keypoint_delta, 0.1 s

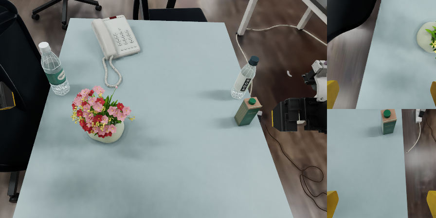R 336 414 291, -1 88 47, 100 0 2, 94. L -369 464 312, 8 93 35, 93 -20 31, 94. Camera 737, 6 81 59, 100 -7 0

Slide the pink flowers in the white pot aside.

L505514538508484516533513478
